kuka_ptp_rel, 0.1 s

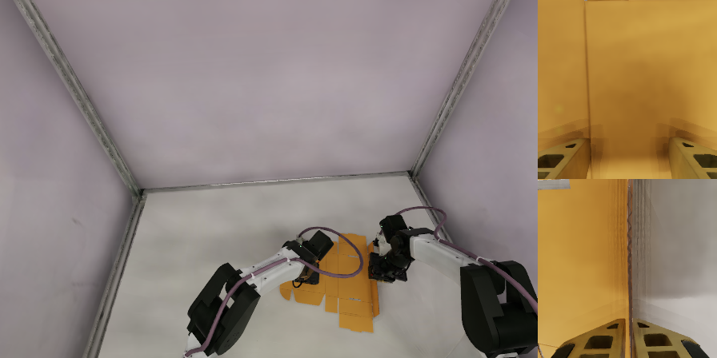R joints 2 100 59 -45 -11 15, 302 -261 33, 5 19 -98, -22 -95 -20, 1. L joints -49 129 96 -42 -10 -34, 340 -40 15, 29 -7 -95, -23 -97 1, 45. Camera -41 63 884, 68 -2 -73, -7 -100 -3

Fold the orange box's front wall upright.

R: PTP_REL {A1 1.83, A2 1.08, A3 1.49, A4 -1.45, A5 2.90, A6 1.62}
R: GRIP(0.0)
L: GRIP(44.1)
